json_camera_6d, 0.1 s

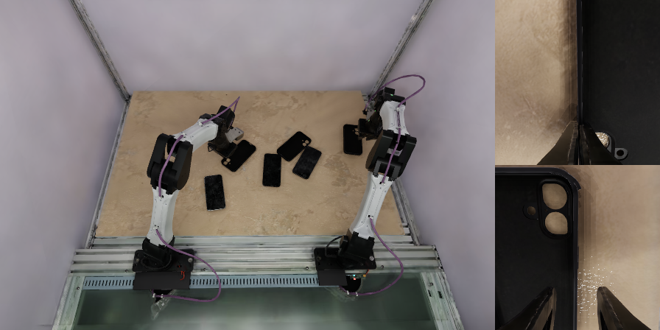R 491 -115 1145, 1 39 92, 99 14 -7, 28. L -84 -45 1118, 15 37 92, 78 53 -34, 0. Camera 970, 1 -49 -87
{"right": {"position": [0.491, -0.115, 1.145], "rotation": [0.155, -0.908, 0.388, 0.988, 0.140, -0.068], "gripper": 0.028}, "left": {"position": [-0.084, -0.045, 1.118], "rotation": [0.610, -0.764, 0.208, 0.777, 0.528, -0.343], "gripper": 0.000}}

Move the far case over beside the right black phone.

{"right": {"position": [0.490, -0.110, 1.161], "rotation": [0.156, -0.911, 0.382, 0.988, 0.141, -0.066], "gripper": 0.028}, "left": {"position": [-0.083, -0.060, 1.089], "rotation": [0.622, -0.758, 0.197, 0.768, 0.540, -0.344], "gripper": 0.000}}
